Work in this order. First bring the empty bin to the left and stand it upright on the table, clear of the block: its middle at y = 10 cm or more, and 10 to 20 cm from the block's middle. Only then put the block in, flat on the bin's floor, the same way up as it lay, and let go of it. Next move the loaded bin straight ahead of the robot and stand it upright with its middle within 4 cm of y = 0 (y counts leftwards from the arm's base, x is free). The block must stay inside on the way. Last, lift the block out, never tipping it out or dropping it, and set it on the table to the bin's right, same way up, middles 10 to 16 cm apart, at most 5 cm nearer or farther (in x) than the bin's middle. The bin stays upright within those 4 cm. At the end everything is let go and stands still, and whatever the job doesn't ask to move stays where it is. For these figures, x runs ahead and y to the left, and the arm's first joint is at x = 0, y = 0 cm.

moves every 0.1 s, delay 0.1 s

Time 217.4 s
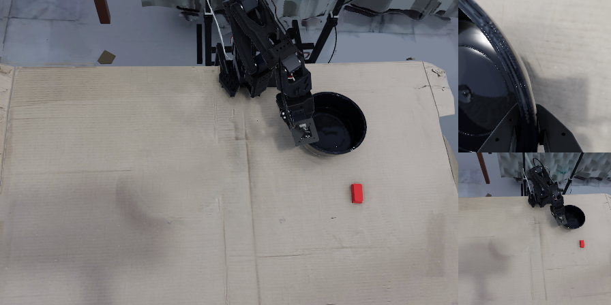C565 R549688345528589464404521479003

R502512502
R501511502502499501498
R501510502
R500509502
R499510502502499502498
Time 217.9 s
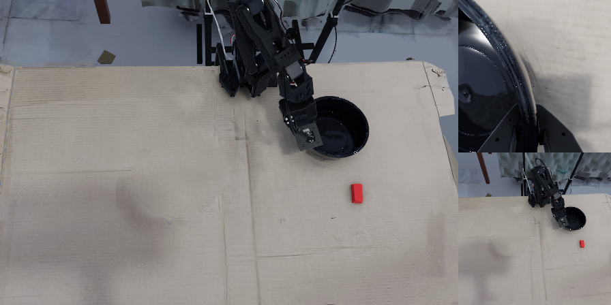C565 R551691345529589465405522477003

R498509502
R498506502501500501524
R498504502501500501524
R498503502502500501518
R498503502501500501505
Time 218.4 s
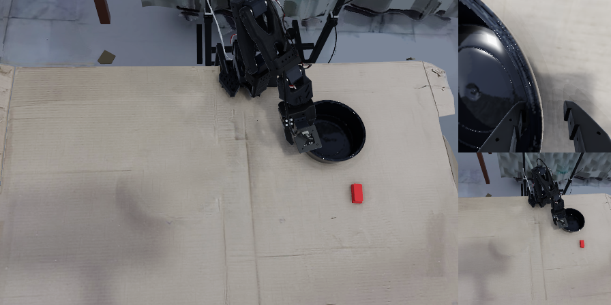C565 R551693345529589465405522477023

R498503502
R498503502
R499502501
hold
hold
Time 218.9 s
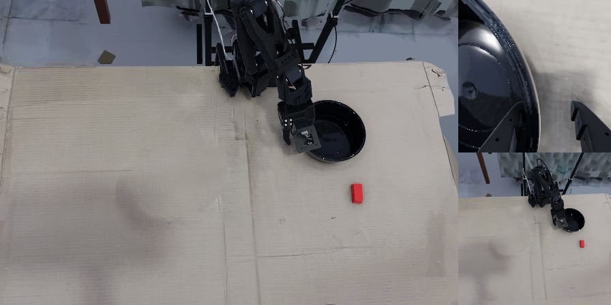C565 R551693345528590465405521477025

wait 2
R503497500501499500507
R506494500501498500507
R505482500500497500505
R503472500
R511470491497500497500
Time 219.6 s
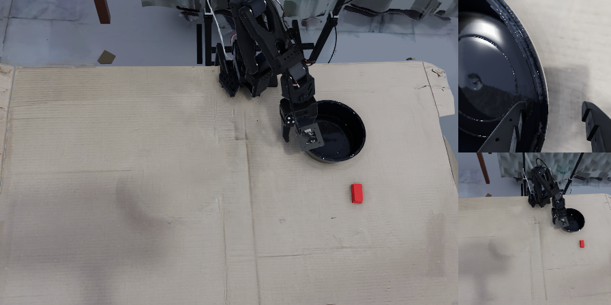C565 R552688346526591469405519476032

R516474485497501496500
R518487480499502498500
R520499477500503498500
R521503476500503498500
R521502475499503498500
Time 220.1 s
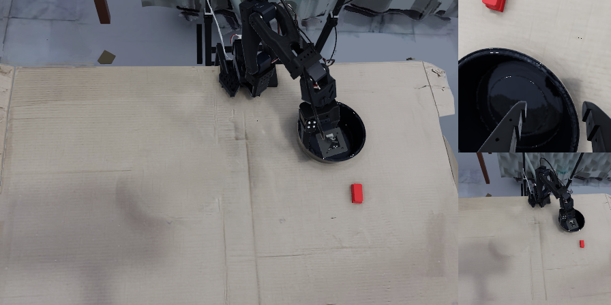C565 R560682337530589466405523477032

R521502474499503498500
R521503474499503498500
R520503476499503497500
R517503480500503498500
R513503485
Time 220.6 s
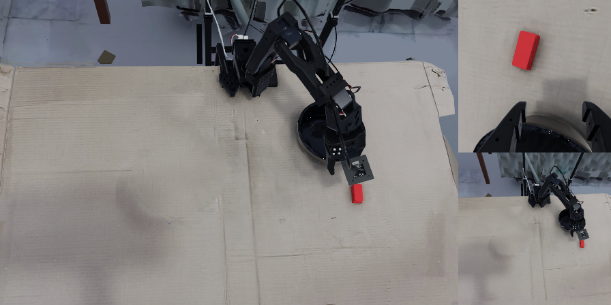C565 R572683324533587462406527479032

R511504489
R510504492500500499500
R508503493
R508502495
R507502496
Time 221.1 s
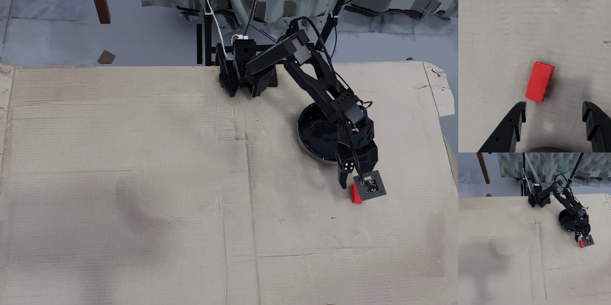C565 R577685319534586461406528480032

R504502498
R501503500
R501505501
R501506500
R500505500
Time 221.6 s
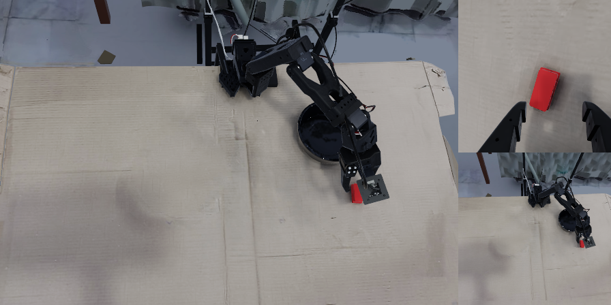C565 R578687318534586462406528480032

R500502501
hold
hold
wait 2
R504503500503501501500
R507508502506503502500
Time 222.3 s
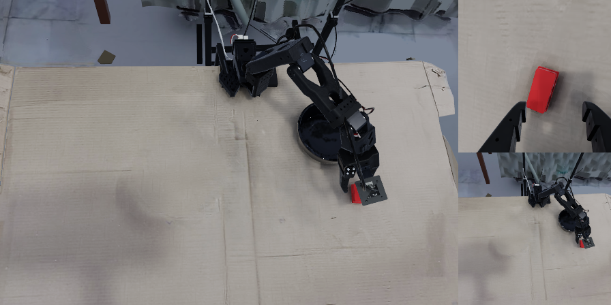C565 R579688318533587463406528481032

R507513502506502503500
R506516501505501503500
R503515501503501502500
R500513501
R500508500500500500492
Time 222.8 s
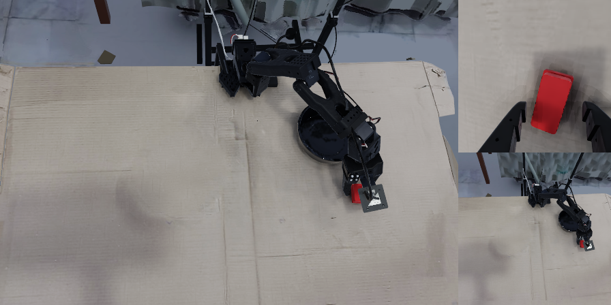C565 R581695319529590468404526486032

R500505501500500500492
R499503501501500500470
R499501500500500500474
R500500500500500500482
R500500500500500500482
